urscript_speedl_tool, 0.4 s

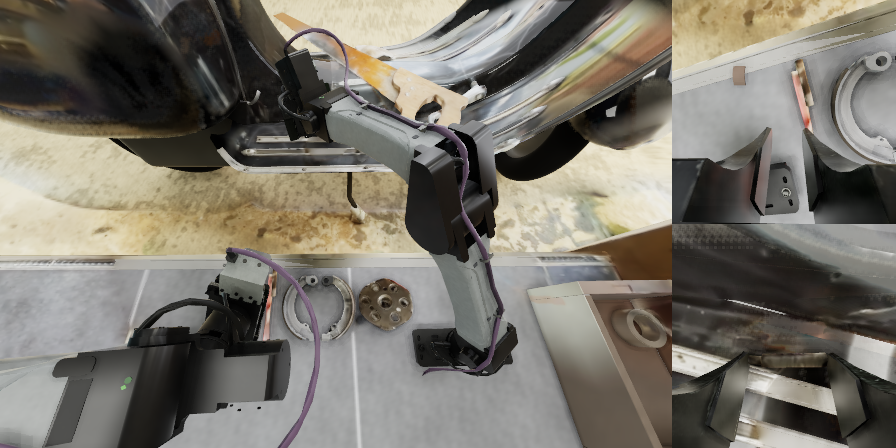R -62 433 487, -17 58 80, 96 -9 27, 71. L -157 442 40, 2 73 69, 96 19 -23, 28. Camera 549, 2 91 41, 100 -2 0

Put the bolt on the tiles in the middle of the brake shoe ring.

speedl(in_tool([-0.001, 0.000, 0.001, 0.00, -0.01, -0.01]), a=5) # right
rq_move(167) # right
speedl(in_tool([0.001, -0.001, 0.000, 0.00, 0.00, 0.01]), a=5) # left
rq_move(173) # left
